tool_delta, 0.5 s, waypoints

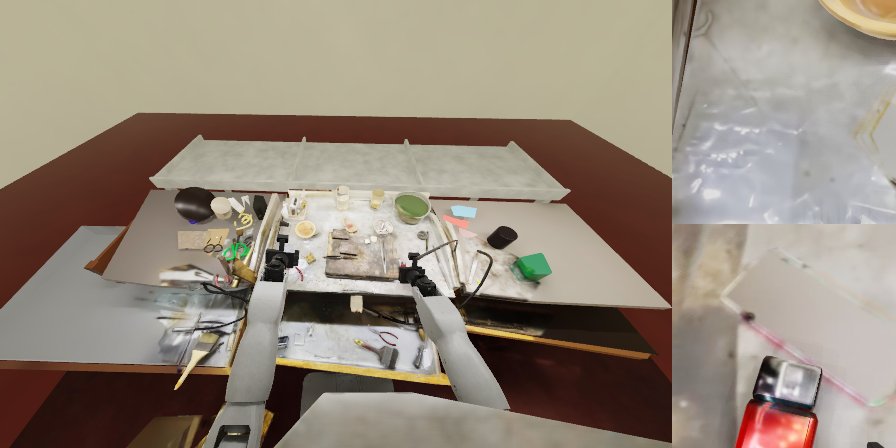R 325 823 399, 2 67 74, 100 0 -2, 53. L -233 734 437, -10 63 77, 99 16 0, 89. Base. Camera 1114, 0 77 63, 100 0 0

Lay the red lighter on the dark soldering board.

R493500508500500500460 L500500500500500500499 B500500500
